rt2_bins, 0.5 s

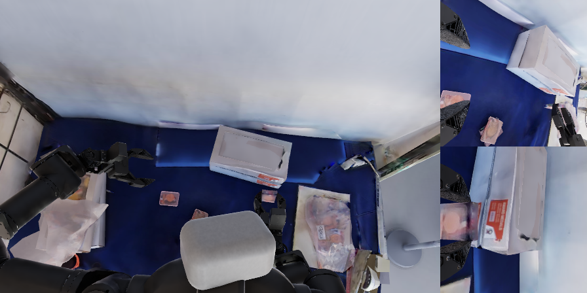R 350 -173 95, 87 -3 -50, -3 -100 0, 56. L 398 257 172, 15 -72 -68, -98 -20 0, 78. Camera 66 7 1240, 38 1 -93, 5 -100 1

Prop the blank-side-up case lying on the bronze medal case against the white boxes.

0 137 117 117 129 134 104 216 129 132 128 128 128 135 38
